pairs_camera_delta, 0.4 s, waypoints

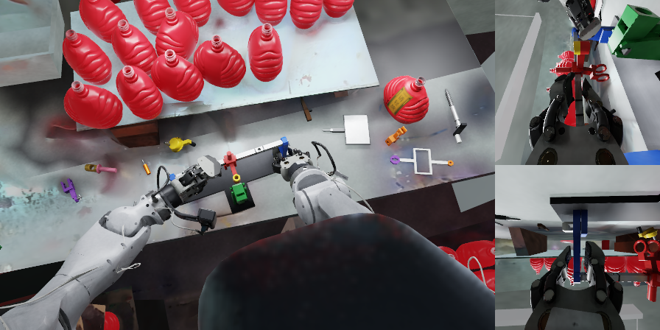R 92 -34 1026, -25 -45 86, -94 32 -11, 25. L -78 4 962, 79 -56 25, -1 40 92, 13. Camera 1042, 0 -32 -95

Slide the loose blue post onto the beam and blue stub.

R: position x=+3 y=+5 z=-7 rotation rx=-0.4 ry=+0.2 rz=+0.1 grip=+1 | L: grip=-13
